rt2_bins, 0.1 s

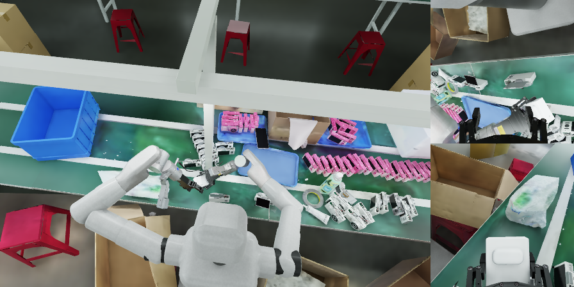R 393 122 165, -30 81 -51, 84 48 26, 60. L 279 136 322, -8 -52 -85, 24 82 -53, 68. Camera -126 20 1350, 55 4 -84, 9 -100 2

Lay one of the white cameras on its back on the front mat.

0 129 136 113 109 131 113 187 128 129 128 128 128 128 0
